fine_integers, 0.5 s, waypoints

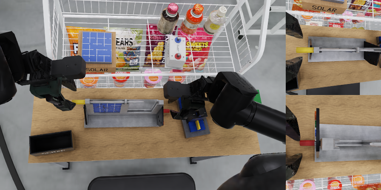R 378 -43 -26, 0 27 -96, 100 0 0, 41. L 381 298 91, -1 -37 -93, -100 0 1, 41. Camera 133 204 854, 31 -15 -94, -5 -99 14
37840,-4295,-2560,-20760,-20665,-2873,4076,38146,29800,9087,20082,-20142,3798,4142

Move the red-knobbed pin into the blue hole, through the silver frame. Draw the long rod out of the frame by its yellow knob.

37471,-3241,-6203,-20757,-20637,-2839,3972,37557,28465,5711,20072,-20127,3771,3976
